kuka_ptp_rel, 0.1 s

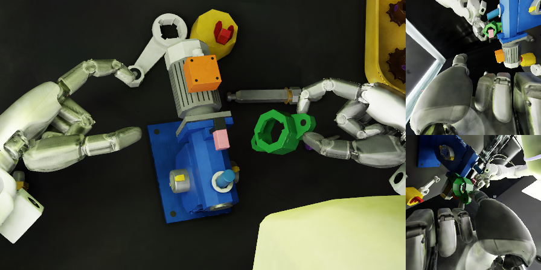R joints 110 -66 -49 112 -49 -22 20, 379 -107 198, -10 87 -48, -99 -7 8, 24, tips -46 -82 197, -43 -112 197, -22 -77 100, -1 -79 92, 17 -86 81. L joints 83 -76 -26 114 -29 -13 27, 374 123 224, 2 -100 -2, 92 2 -40, 71, tips -56 59 199, -56 142 200, -20 76 100, 0 78 94, 19 84 83. Camera 140 211 900, 29 -24 -93, -3 -97 24

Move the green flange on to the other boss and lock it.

R: PTP_REL {A1 -1.82, A2 0.92, A3 2.56, A4 -0.10, A5 6.73, A6 0.70, A7 2.66}
R: GRIP(0.0)
L: PTP_REL {A1 -8.26, A2 3.06, A3 7.44, A4 -0.62, A5 5.04, A6 -1.97, A7 5.33}
L: GRIP(73.8)
